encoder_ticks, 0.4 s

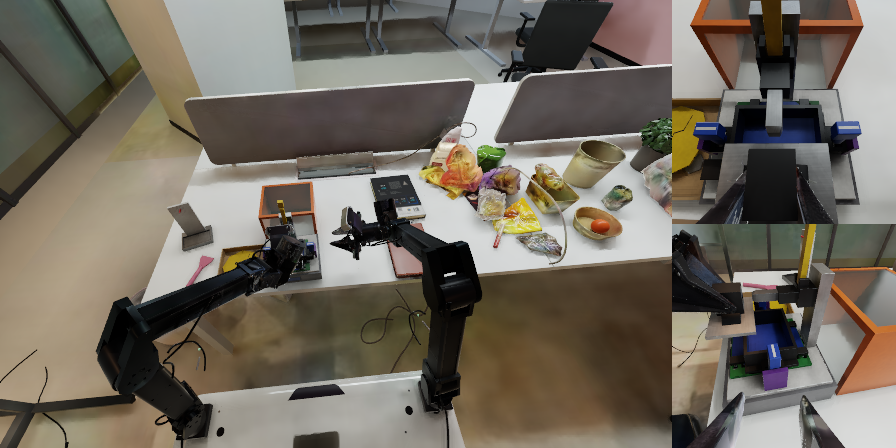R joints 9 111 76 -13 -62 -45, 426 -87 146, 18 92 -34, 98 -19 0, 36. L joints -45 97 71 -22 -35 -32, 386 64 146, 77 2 -64, 3 -100 0, 28. Camera -89 -68 831, 64 -3 -77, -9 -100 -3
2148,3309,2913,1900,1337,1533,36,1539,3156,2855,1799,1649,1681,28

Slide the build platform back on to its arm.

2148,3309,2913,1900,1337,1533,36,1552,3169,2867,1809,1657,1694,0
